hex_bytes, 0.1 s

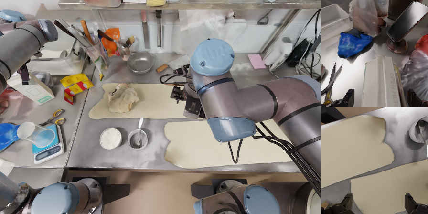R 109 502 274, 4 98 21, -96 -2 29, 87. L -720 596 477, -44 83 -34, -61 0 79, 87. Camera 781, -1 89 46, 100 1 0

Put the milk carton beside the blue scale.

8008008008008008000018037FD80C800800800000
